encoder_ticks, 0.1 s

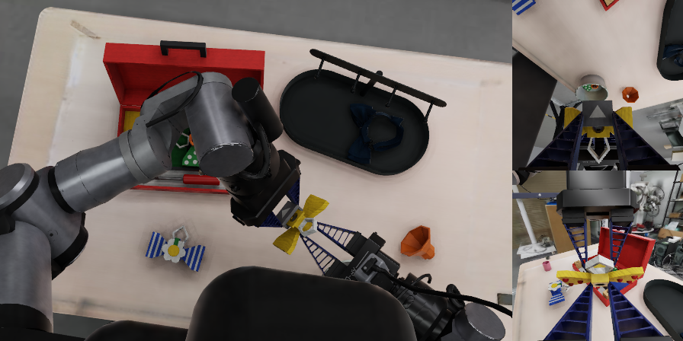R joints 14 -42 32 -100 -149 37 133, 240 -59 213, 50 86 -8, 87 -50 0, 22. L joints -46 28 -42 -101 70 91 -33, 262 -20 220, -22 -35 -91, 86 -51 -1, 40. Camera 137 10 1222, 18 2 -98, 14 -99 0
2207,1571,2413,910,354,2471,3562,22,1520,2369,1568,898,2839,3083,1672,40

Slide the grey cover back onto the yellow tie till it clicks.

2208,1572,2413,912,355,2468,3561,0,1505,2373,1559,889,2853,3076,1657,35
